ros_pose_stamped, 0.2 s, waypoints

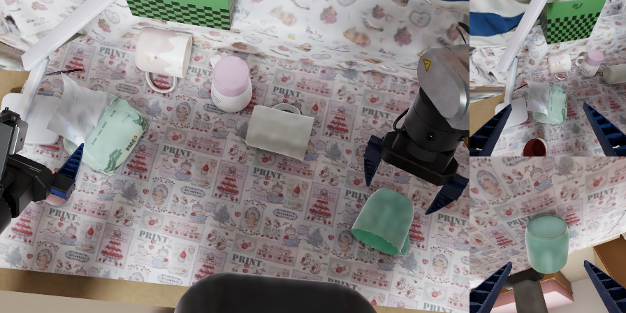R 335 -253 119, -45 8 -89, -39 -92 12, 101. L 342 307 244, 79 -23 -56, -28 -96 0, 101. Camera 126 2 1134, 24 2 -97, 10 -99 0
right_pose: {position: {x: 0.3354, y: -0.2530, z: 0.1192}, orientation: {x: 0.950, y: -0.205, z: -0.234, w: 0.011}}
right_gripper: {position: 0.1010}
left_pose: {position: {x: 0.3424, y: 0.3069, z: 0.2439}, orientation: {x: 0.876, y: -0.125, z: 0.462, w: 0.066}}
left_gripper: {position: 0.1010}

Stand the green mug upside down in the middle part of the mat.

right_pose: {position: {x: 0.3351, y: -0.2529, z: 0.1178}, orientation: {x: 0.950, y: -0.205, z: -0.234, w: 0.013}}
